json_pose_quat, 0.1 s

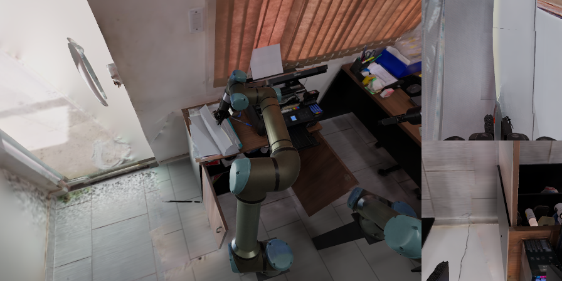R 377 -356 302, 49 3 -87, -2 100 2, 88. L 703 359 123, -5 30 -95, -18 94 30, 9. Camera -13 610 1103, 52 -15 -84, -26 -96 1
{"right": {"position": [0.377, -0.356, 0.302], "rotation": [0.252, -0.009, 0.968, 0.011], "gripper": 0.088}, "left": {"position": [0.703, 0.359, 0.123], "rotation": [0.013, 0.092, -0.984, -0.151], "gripper": 0.009}}

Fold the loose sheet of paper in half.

{"left": {"position": [0.707, 0.334, 0.088], "rotation": [0.014, 0.084, -0.981, -0.172], "gripper": 0.000}}
